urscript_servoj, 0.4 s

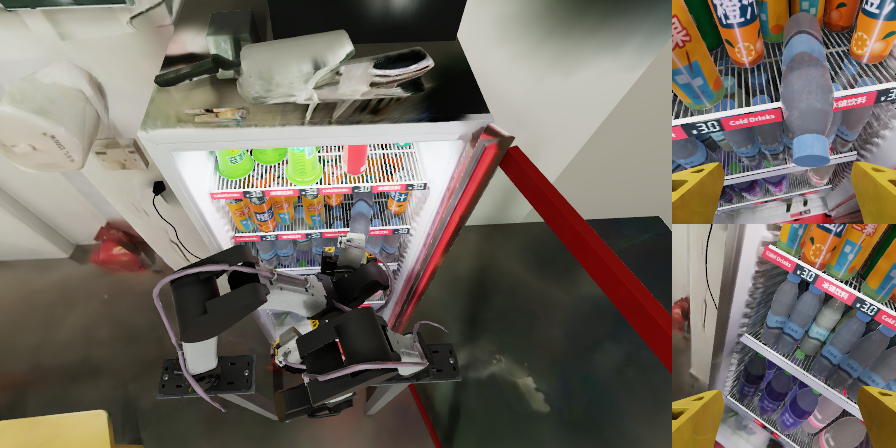R joints 105 118 22 30 75 41, 95 32 -2, 91 35 -23, 42 -82 38, 80. L joints -70 107 50 9 -51 -39, 258 -104 67, 88 -13 -46, -17 -98 -4, 75. Camera -151 -48 852, 53 -3 -84, -6 -100 0
servoj([1.8330, 2.0517, 0.3873, 0.5312, 1.3151, 0.7141]) # right
rq_move(37) # right
servoj([-1.2272, 1.8724, 0.8776, 0.1550, -0.8882, -0.6783]) # left
rq_move(52) # left

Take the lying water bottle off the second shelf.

rq_move(39) # right
servoj([-1.2352, 1.9274, 0.8985, 0.2298, -0.8659, -0.6647]) # left
rq_move(50) # left
